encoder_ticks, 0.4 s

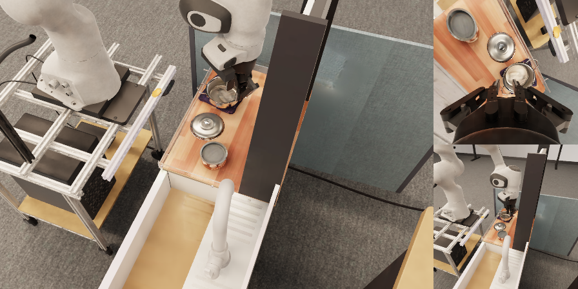R joints 0 6 11 -156 6 157 84, 372 84 177, -9 5 -100, -83 55 10, 32. Camera 567 -563 943, -19 52 -83, 94 35 0
2053,2117,2174,274,2118,3837,3007,32

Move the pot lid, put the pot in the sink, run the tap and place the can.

2052,2107,2183,273,2139,3827,3002,32
